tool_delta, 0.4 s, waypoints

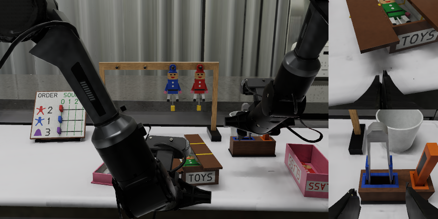R 213 237 720, -1 53 85, 100 0 1, 50. L 16 308 534, 18 52 83, 98 -1 -21, 0. Camera 323, 0 25 97, 100 0 0

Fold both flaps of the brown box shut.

R510501497500502500501 L503502500500501500500
